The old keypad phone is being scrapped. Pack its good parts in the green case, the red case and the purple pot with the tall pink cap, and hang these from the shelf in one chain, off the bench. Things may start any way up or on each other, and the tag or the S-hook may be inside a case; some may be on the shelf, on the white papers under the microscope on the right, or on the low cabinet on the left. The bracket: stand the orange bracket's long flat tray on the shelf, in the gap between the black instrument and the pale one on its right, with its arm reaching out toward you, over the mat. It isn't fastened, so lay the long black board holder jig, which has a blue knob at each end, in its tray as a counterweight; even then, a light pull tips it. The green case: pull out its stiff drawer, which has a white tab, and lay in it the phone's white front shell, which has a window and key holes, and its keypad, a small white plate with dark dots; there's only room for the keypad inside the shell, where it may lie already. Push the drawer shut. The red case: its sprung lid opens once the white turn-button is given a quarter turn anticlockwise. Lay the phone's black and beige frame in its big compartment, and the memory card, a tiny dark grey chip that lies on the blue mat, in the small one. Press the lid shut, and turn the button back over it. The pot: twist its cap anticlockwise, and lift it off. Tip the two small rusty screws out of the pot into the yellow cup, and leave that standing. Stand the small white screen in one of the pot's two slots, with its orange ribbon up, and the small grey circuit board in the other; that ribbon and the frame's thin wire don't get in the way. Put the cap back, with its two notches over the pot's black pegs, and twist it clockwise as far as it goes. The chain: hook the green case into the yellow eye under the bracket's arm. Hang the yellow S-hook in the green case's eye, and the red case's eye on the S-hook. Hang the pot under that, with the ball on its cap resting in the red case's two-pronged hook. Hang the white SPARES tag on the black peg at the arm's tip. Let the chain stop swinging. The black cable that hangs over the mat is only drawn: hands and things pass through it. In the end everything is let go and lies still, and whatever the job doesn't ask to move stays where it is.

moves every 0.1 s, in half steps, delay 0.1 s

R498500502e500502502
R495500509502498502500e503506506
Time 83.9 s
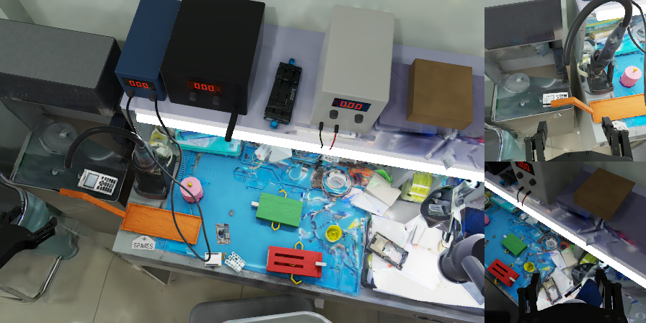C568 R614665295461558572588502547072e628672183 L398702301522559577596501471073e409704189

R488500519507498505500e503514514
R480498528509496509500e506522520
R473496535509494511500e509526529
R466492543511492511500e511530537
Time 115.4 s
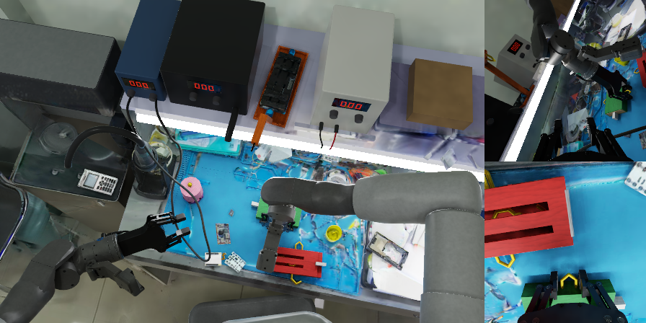C568 R523774310500600499403500525025e583658294 L472719300594505534517580443033e387664221

R500500500500500500489
R500500500500500500488
R500500500500500500488
hold
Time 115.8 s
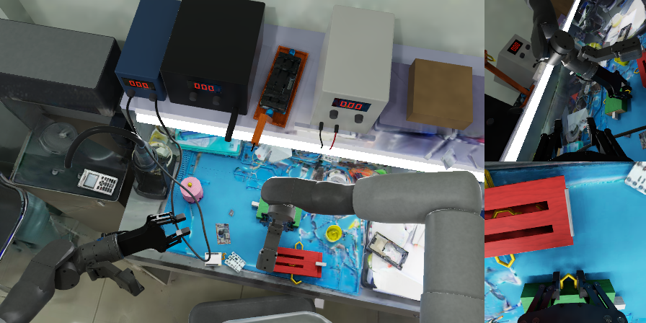C568 R523774310500600499403500525022e583658294 L472719300594505534517580443033e387664221

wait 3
R500480500
R500462500
R492454503509488513490
R488456499516474525490
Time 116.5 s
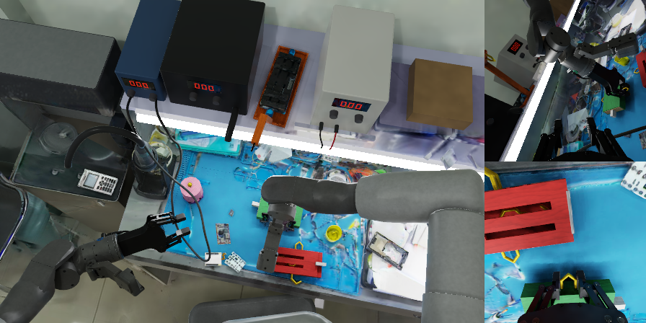C568 R523770310499600500403499523022e586655294 L472719300594505534517580443033e387664221

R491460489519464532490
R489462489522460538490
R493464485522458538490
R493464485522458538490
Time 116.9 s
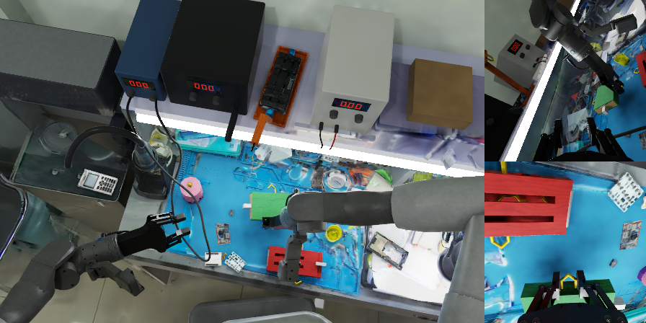C568 R519763309472595512404473493022e600650289 L472719300594505534517580443033e387664221

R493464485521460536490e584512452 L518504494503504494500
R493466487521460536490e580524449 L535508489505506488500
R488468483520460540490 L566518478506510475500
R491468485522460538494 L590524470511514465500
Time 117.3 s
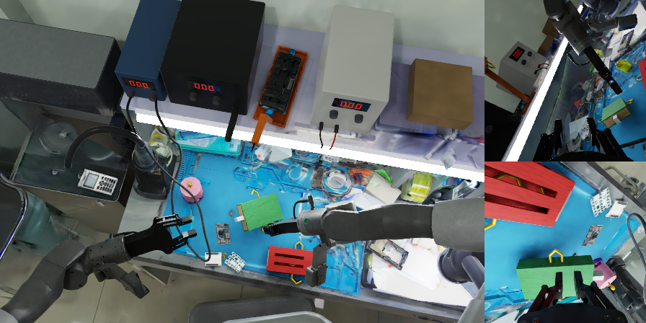C568 R516755306442581513423452457013e614651281 L477720299595497531521581445033e388669225

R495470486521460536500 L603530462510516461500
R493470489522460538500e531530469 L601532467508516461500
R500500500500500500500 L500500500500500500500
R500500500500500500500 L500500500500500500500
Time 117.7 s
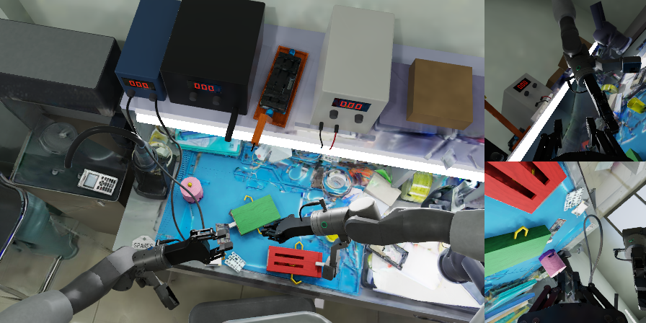C568 R514750304423564506449445434009e621655275 L495724292594473521534578448033e396685237

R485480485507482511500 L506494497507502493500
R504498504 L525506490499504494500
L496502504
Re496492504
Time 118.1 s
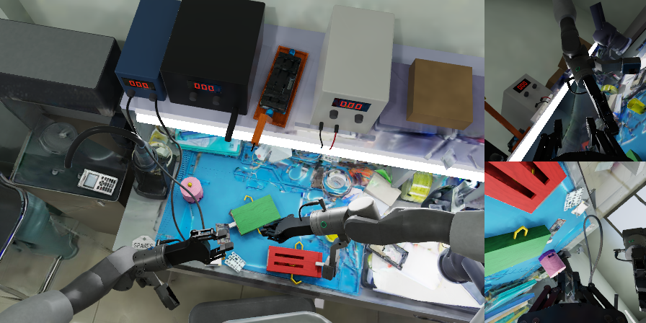C568 R513748303422562504453445431009e621656274 L495724292594472520535579449033e396685237

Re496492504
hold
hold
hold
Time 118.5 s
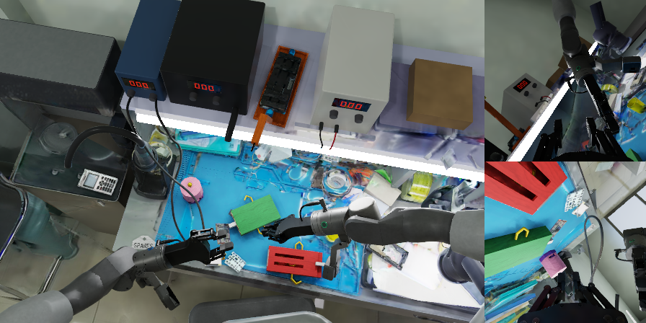C568 R513748303422562504453445431009e621655275 L495724292594472520535579449033e396685237

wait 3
R500510502497506486500
R501522506493512472500
R497526506492514459528
R499532508489516451528
R493530507489514449518e427496553
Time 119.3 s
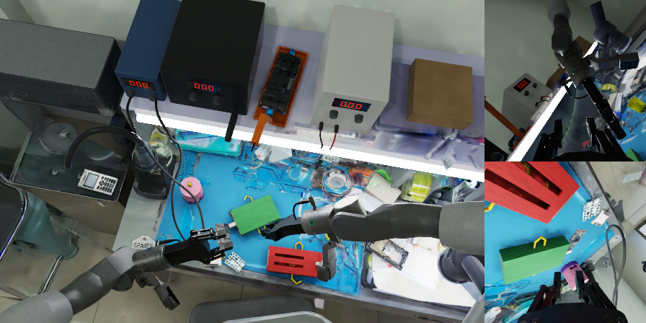C568 R515754304440580507433455441026e614653280 L495724292594472520535579449033e396685237

R495532511489516447500e411502554
R493534511489516449500
R495536511489516449500
R495530511492514457500
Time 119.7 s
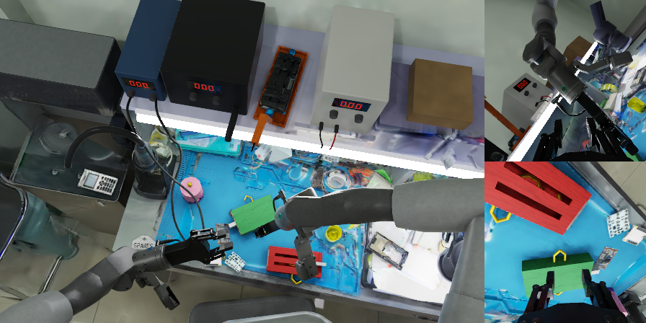C568 R515762306476597504413481455037e597652291 L495724292594472520535579449033e396685237

R493524509493510467500
R498514504496506482500
R496506502
hold
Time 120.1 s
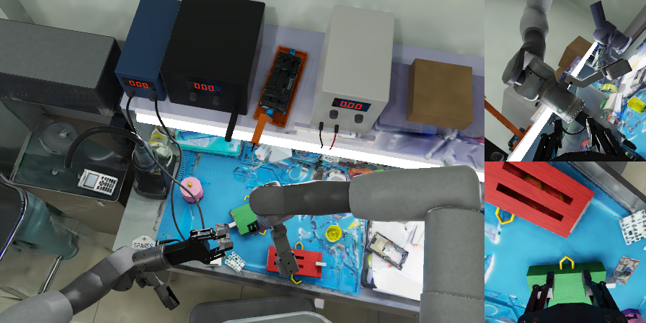C568 R514765308496600502408497461037e581654295 L495724292594472520535579449033e396685237

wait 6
R500514500
R502526502502500500500
R502538500
R500542498
